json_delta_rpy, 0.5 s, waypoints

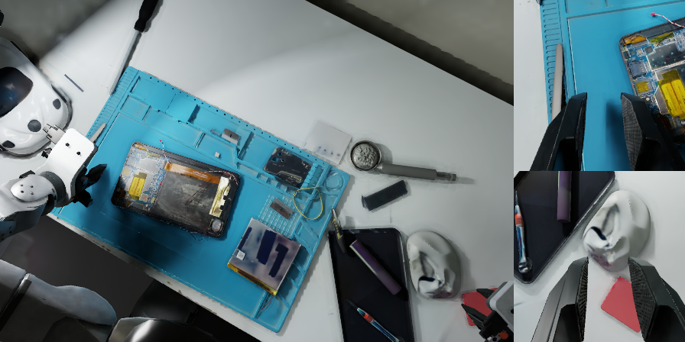R 267 -298 108, 18 56 -81, 94 -33 -1, 27. L 179 314 54, 59 -2 -81, -13 -99 -7, 23. Camera 153 0 861, 17 9 -98, 49 -87 0

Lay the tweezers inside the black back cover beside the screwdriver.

{"right": {"position": {"x": -0.1, "y": -0.1, "z": -0.2}}, "left": {"position": {"x": -15.0, "y": 32.3, "z": -3.2}, "rotation": {"roll": 3.2, "pitch": 1.3, "yaw": 6.8}}}
